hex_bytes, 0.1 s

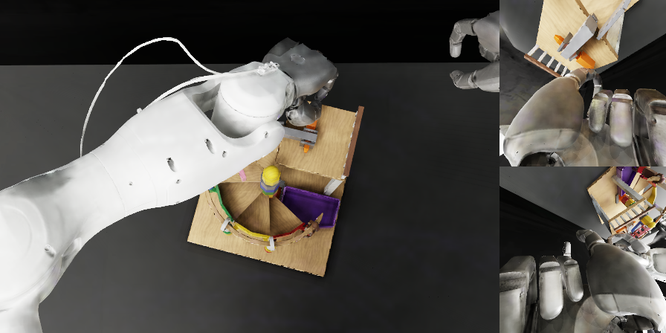R 308 779 317, -26 97 2, -8 0 -100, 23, tips -48 -78 195, -44 -108 195, -26 -77 96, -8 -80 90, 10 -86 79. L 111 828 273, 26 96 -6, 25 -1 97, 0, tips -40 92 185, -40 97 186, -25 79 99, -6 81 93, 14 87 84. Camera 1030, 0 98 20, 100 0 0

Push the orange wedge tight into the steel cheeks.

800800800800800800BBE8008008008008008008008008008008008008008008007EB8137AC800800800FFF800800800800800800800800800800800800800800800
